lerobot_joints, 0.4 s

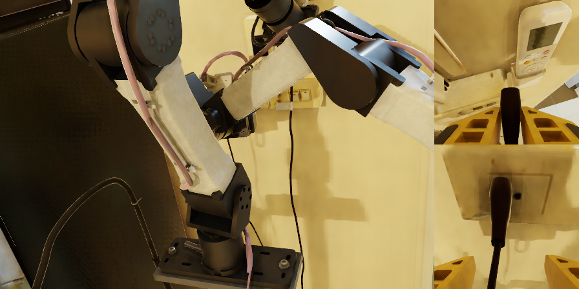R joints 68 148 115 -5 61 30, 354 302 1345, 95 5 -30, 7 -100 6, 54. L joints -12 69 60 -30 3 2, 355 129 1495, 75 -20 -63, -26 -96 0, 15. Camera -403 -8 1687, 81 39 -44, 34 -92 -18
{"right_j1.pos": 68.5, "right_j2.pos": 147.9, "right_j3.pos": 115.3, "right_j4.pos": -4.9, "right_j5.pos": 60.6, "right_j6.pos": 29.9, "right_grip.pos": 57, "left_j1.pos": -11.7, "left_j2.pos": 69.5, "left_j3.pos": 59.9, "left_j4.pos": -29.6, "left_j5.pos": 3.0, "left_j6.pos": 2.4, "left_grip.pos": 16}

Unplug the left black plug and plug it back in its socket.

{"right_j1.pos": 72.0, "right_j2.pos": 124.4, "right_j3.pos": 75.3, "right_j4.pos": 18.7, "right_j5.pos": 48.8, "right_j6.pos": 22.5, "right_grip.pos": 57, "left_j1.pos": -11.7, "left_j2.pos": 69.5, "left_j3.pos": 59.9, "left_j4.pos": -29.6, "left_j5.pos": 3.0, "left_j6.pos": 2.4, "left_grip.pos": 0}
